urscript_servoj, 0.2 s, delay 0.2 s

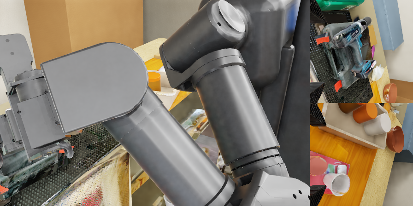R joints 23 -41 -57 -125 -9 60 76, 351 -509 433, 67 34 -67, 45 -89 0, 105. L joints 39 28 82 -149 34 69 -64, 266 451 487, 76 -28 -59, -36 -93 -2, 105. Camera -201 722 804, 47 -76 -45, -85 -52 0
servoj([0.4045, -0.7154, -0.9974, -2.1860, -0.1521, 1.0504, 1.3348]) # right
rq_move(0) # right
servoj([0.6773, 0.4964, 1.4358, -2.6090, 0.5895, 1.2059, -1.1226]) # left
rq_move(0) # left

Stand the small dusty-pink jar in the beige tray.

servoj([0.3803, -0.8175, -0.8721, -2.0063, -0.1536, 0.9488, 1.2805]) # right
